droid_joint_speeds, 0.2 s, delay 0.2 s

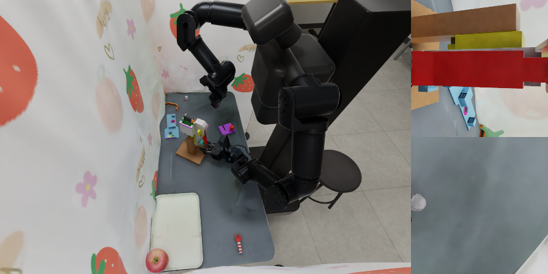R joints -93 -18 158 -134 129 -56 3, 173 -267 66, -2 -26 -96, -79 -59 18, 23. L joints 3 37 -69 -90 20 -23 28, 283 28 56, 81 -53 -26, -55 -83 -1, 25. Camera 323 575 956, -5 -56 -83, -100 10 0

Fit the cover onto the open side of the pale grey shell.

[-0.23, -0.28, 0.17, 0.38, 0.87, 1.16, -0.60, 1.00, 0.00, 0.00, 0.00, 0.00, 0.00, 0.00, 0.00, 0.77]
